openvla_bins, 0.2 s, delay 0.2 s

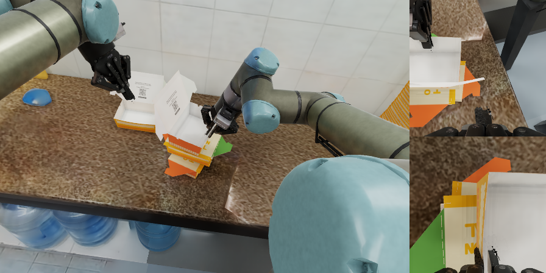R 17 -15 818, -39 51 77, -84 -53 -8, 7. L -199 -107 649, 36 74 57, -37 68 -64, 1. Camera 772, 9 -66 -75

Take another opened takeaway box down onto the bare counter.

139 123 133 128 128 128 22 128 128 128 128 128 128 1
